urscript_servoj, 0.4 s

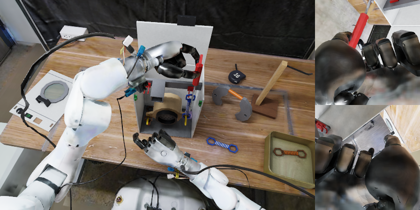R joints -53 -48 -54 -110 -95 -10 -43, 366 92 145, 53 73 -44, -10 -47 -88, 36, tips 2 -135 244, 3 -179 244, 13 -140 144, 30 -147 140, 45 -146 123. L joints 38 19 22 -149 33 54 -56, 462 -65 427, -2 -84 -54, 100 2 -7, 15, tips -37 146 235, -38 171 236, -17 145 148, 0 152 138, 18 158 127. Camera 38 -11 887, 54 7 -84, 14 -99 0
servoj([-0.9192, -0.8384, -0.9504, -1.9178, -1.6586, -0.1718, -0.7493]) # right
rq_move(160) # right
set_thumb([0.002, -0.135, 0.244]) # right
set_index([0.003, -0.179, 0.244]) # right
set_middle([0.013, -0.140, 0.144]) # right
set_ring([0.030, -0.147, 0.140]) # right
set_little([0.045, -0.146, 0.123]) # right
servoj([0.6545, 0.3232, 0.3916, -2.5920, 0.5727, 0.9442, -0.9707]) # left
rq_move(214) # left
set_thumb([-0.037, 0.146, 0.235]) # left
set_index([-0.038, 0.171, 0.236]) # left
set_middle([-0.017, 0.145, 0.148]) # left
set_ring([0.000, 0.152, 0.138]) # left
set_little([0.018, 0.158, 0.127]) # left

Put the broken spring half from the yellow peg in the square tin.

servoj([-0.8212, -0.8541, -0.9802, -1.8349, -2.0568, -0.2443, -0.7451]) # right
rq_move(154) # right
set_thumb([0.003, -0.135, 0.244]) # right
set_index([0.003, -0.178, 0.244]) # right
rq_move(255) # left
set_thumb([-0.037, 0.146, 0.236]) # left
set_index([-0.038, 0.170, 0.235]) # left
